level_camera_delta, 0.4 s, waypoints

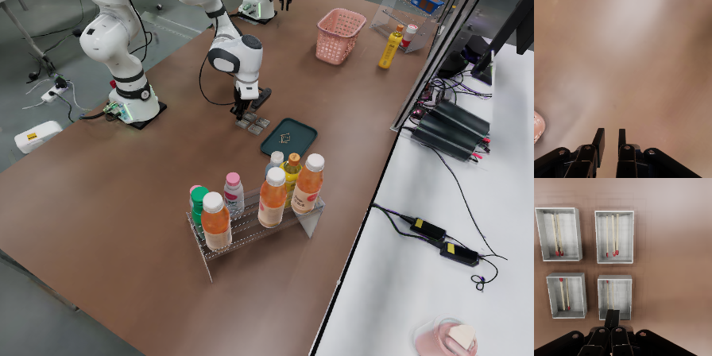R -62 851 939, -13 99 8, -51 0 -86, 1. L 117 592 1380, 0 100 -8, -99 -1 -13, 18. Camera 884, 5 81 59, 100 -6 0

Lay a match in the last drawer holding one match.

R500498501500500500499 L500500500500500500499
